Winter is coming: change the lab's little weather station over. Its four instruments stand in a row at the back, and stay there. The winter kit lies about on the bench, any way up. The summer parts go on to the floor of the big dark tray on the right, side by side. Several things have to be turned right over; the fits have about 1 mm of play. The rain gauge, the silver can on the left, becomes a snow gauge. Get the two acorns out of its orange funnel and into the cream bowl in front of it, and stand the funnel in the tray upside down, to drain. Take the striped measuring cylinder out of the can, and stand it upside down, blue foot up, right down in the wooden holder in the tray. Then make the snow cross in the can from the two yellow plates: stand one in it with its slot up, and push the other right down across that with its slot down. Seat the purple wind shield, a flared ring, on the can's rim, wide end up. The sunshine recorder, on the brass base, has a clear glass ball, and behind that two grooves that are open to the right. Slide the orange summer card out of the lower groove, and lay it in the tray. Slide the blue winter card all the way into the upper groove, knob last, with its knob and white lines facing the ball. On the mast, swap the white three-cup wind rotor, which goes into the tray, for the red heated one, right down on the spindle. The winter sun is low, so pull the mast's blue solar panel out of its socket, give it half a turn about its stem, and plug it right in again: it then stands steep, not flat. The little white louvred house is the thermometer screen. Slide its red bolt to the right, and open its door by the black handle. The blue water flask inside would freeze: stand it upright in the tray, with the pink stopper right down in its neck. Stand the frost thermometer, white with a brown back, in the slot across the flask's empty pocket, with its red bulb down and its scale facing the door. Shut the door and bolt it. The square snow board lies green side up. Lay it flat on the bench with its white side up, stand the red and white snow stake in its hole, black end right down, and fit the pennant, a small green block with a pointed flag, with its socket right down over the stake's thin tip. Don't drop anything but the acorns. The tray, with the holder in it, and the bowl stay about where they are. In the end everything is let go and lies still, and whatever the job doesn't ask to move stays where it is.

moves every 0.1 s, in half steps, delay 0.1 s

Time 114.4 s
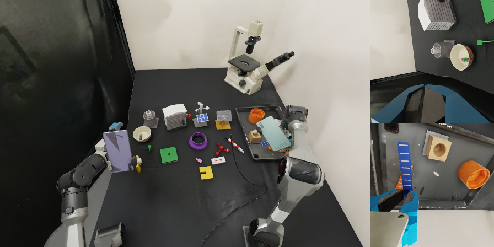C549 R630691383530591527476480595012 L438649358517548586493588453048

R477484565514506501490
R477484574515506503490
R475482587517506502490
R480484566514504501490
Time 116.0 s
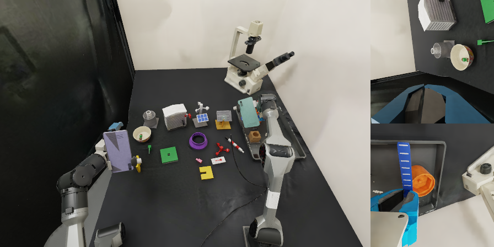C549 R613693427529583547493453588012 L438649358517548586493588453048

R468486536510500501490
R468484529508500502490
R468484529508500502490
R471484525508500502490
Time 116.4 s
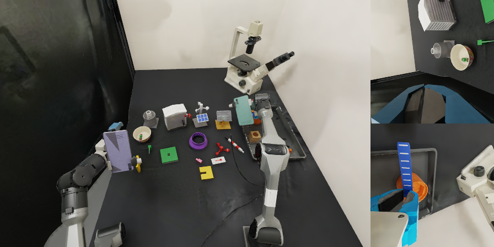C549 R609694431529582549495450587012 L438649358517548586493588453048

R472488516
R474488510
R475486509
R480486509
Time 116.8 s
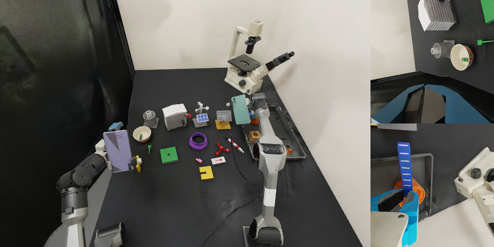C549 R605694434528582550497448586012 L438649358517548586493588453048

R479488507
R479490507
R483490507
R487490505
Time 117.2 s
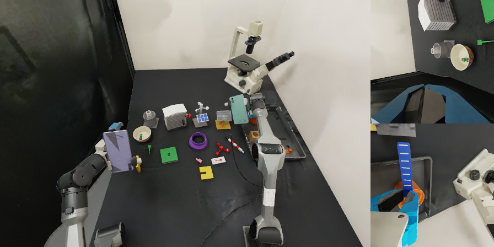C549 R603694434528582551497448585012 L438649358517548586493588453048

R491490505
R493490504
R493488504
R493488504
R493488504
R493488504
R493488504
R493488504
R493488504
R495490503
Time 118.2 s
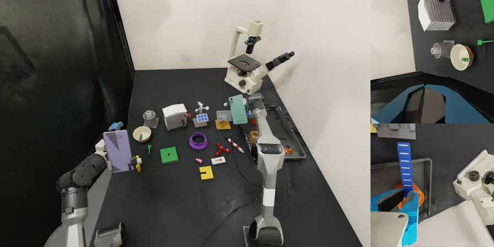C549 R602694434528581551496448585012 L438649358517548586493588453048

R497490502
R497488504
R497488504
R497488504
R497488504
R497488504
R497488504
R497488504
R497488504
R499488503
R498492501
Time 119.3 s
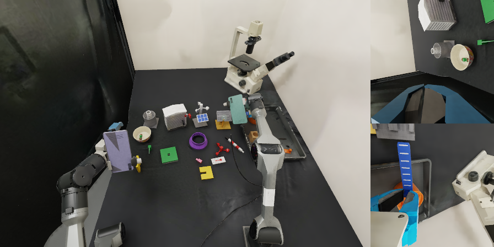C549 R602694435528581552496447585012 L438649358517548586493588453048

R499496498
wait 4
R502494499
R502492499
R502494499
R502494499
hold
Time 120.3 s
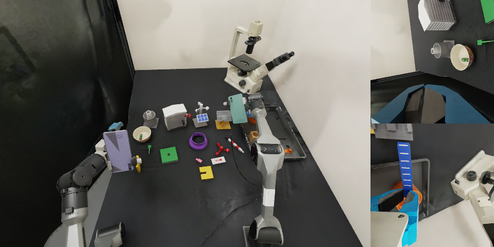C549 R602693435528581552496447585012 L438649358517548586493588453048

hold
hold
hold
hold
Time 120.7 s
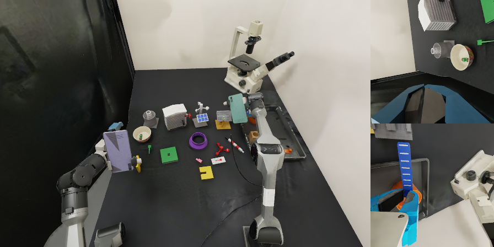C549 R602692435528581552496447585012 L438649358517548586493588453048

hold
R497504499
R497504499
R497504499
R496504500
R491502500
R488502500
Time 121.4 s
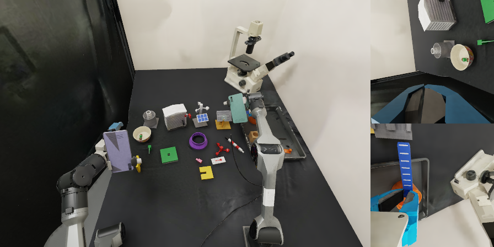C549 R602692435528581552496447585012 L438649358517548586493588453048

R486502499
R490504499
R494506501
R497506499
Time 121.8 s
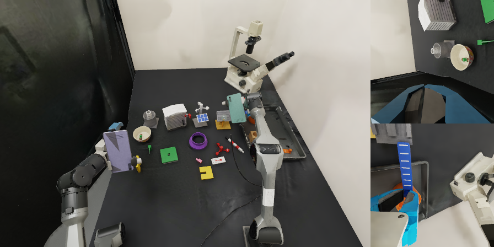C549 R599692435527581552495447585012 L438649358517548586493588453048

R498508501
R498510501
R497510502
R497510502
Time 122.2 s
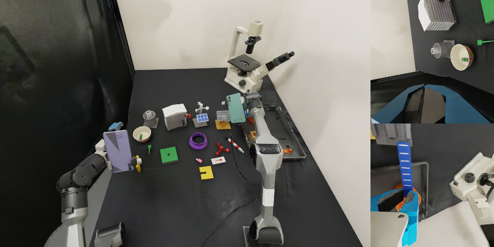C549 R599692435528581552496447584012 L438649358517548586493588453048

R494510501
R496510500
R493508499
R495508498
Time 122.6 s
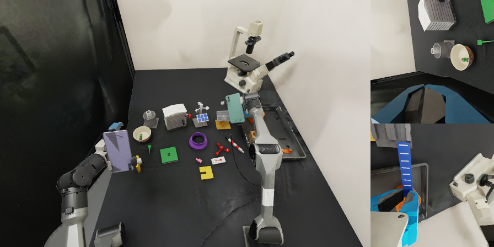C549 R598692436528581552496447584012 L438649358517548586493588453048

R495510498
R496510497499502503490
R496510497
R496512497
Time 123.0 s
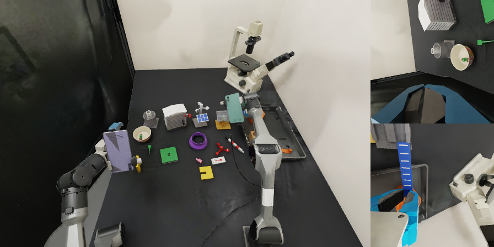C549 R597692436528580552496446584012 L438649358517548586493588453048

R495510498
R495510498498496501490
R495510498497492499490
R493510499497494499490
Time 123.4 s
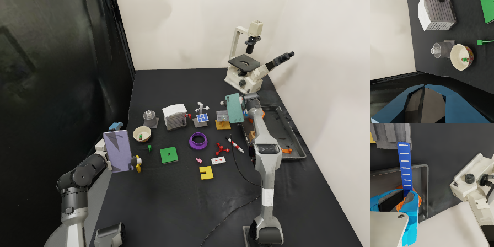C549 R597693435528581552496447585012 L438649358517548586493588453048

R492504502
R492502502502500503490
R493502504502504508490
R493502504502504508490
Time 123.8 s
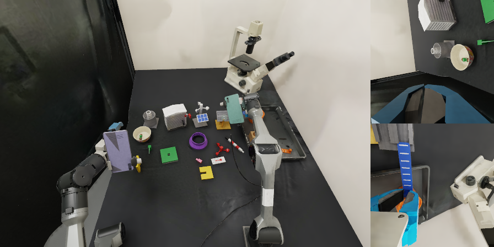C549 R597693435527581552495448585012 L438649358517548586493588453048

R492504502501502506490
R494504501501498502490
R497504502500494500490
R497504502500494500490
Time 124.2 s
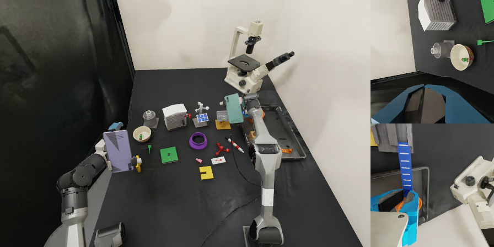C549 R596693435526581552496447585012 L438649358517548586493588453048

R497502502
R498504501499500503490
R500504500500502504490
R500504500
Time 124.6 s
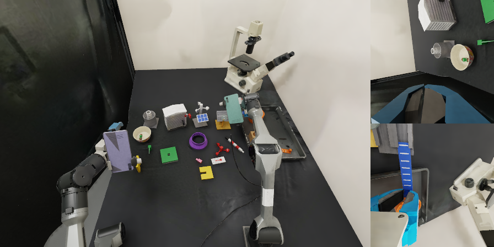C549 R595693436525581552494447585012 L438649358517548586493588453048

R498504501
R500504500
R500504500
R500504500
R500504500
R500504500
R500504500
R500504500
R502504499
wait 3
R503504501
hold
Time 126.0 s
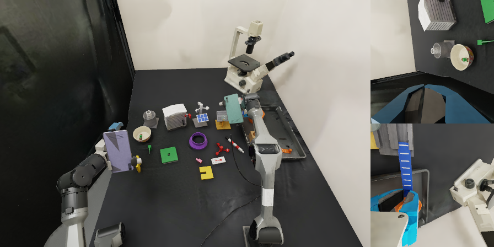C549 R594694436524582552495447585012 L438649358517548586493588453048

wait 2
R500502500501500502490
R497504499500502504490
R496502500
R491502500
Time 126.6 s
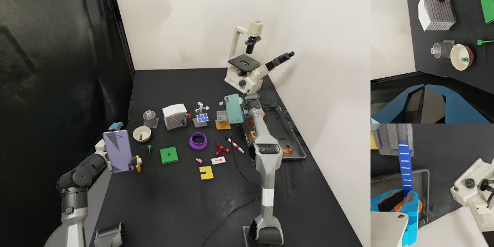C549 R594694436523582552496447585012 L438649358517548586493588453048

R491500500500498500490
R488500500499496498490
R487500501
R484500500
R482500501500500500490
R479500500
R477500499
R479498500
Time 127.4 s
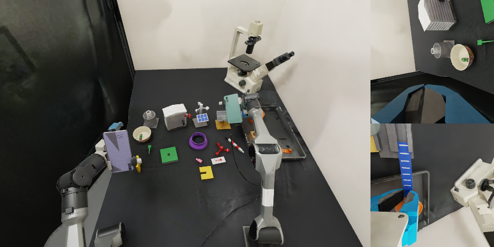C549 R593694435523582552498447585012 L438649358517548586493588453048

R478498498
R477498499
R474498498
R472500499
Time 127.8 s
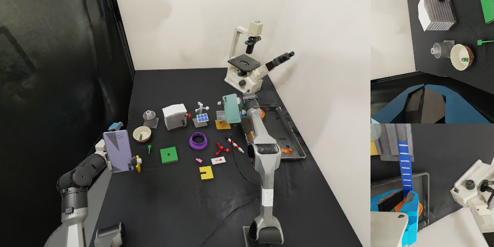C549 R591694435523582552498447585012 L438649358517548586493588453048

R479498500
R487498498
R493498499
R495498498
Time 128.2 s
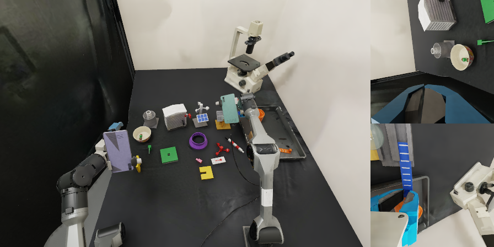C549 R589694435522582552498447585012 L438649358517548586493588453048

R495498498
R495498498
R495498498
R495498498
R495498498
R495498498
R495498498
R495498498
R495498498
R484498500
R474498498
R465498499499496498490
R459498500
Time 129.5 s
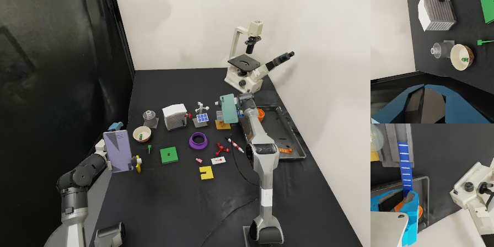C549 R587694435523582552497447585012 L438649358517548586493588453048

R470500500
R479498500
R484498500
R484500500
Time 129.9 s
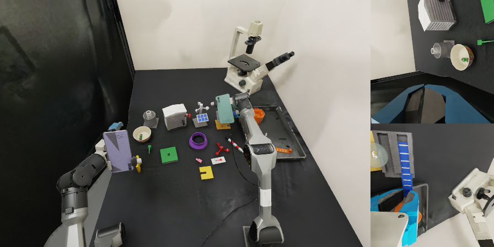C549 R582694435522582553496447585012 L438649358517548586493588453048

R491500500
R487498501
R487500501501498497490
R487500501
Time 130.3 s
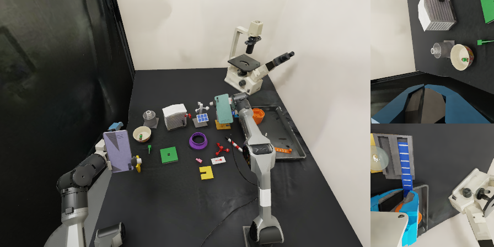C549 R580694435522582552496447585012 L438649358517548586493588453048

R487500501
R489500501
R491500500
R494500501
